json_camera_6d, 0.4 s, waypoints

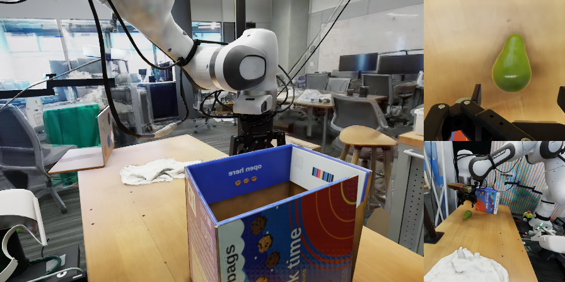R 123 81 657, 5 95 29, 96 -12 25, 88. Camera 393, -5 -95 -30
{"arm": {"position": [0.123, 0.081, 0.657], "rotation": [-0.279, -0.269, 0.922, 0.959, -0.125, 0.254], "gripper": 0.088}}

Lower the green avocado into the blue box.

{"arm": {"position": [0.129, 0.160, 0.679], "rotation": [-0.281, -0.273, 0.920, 0.958, -0.131, 0.254], "gripper": 0.088}}
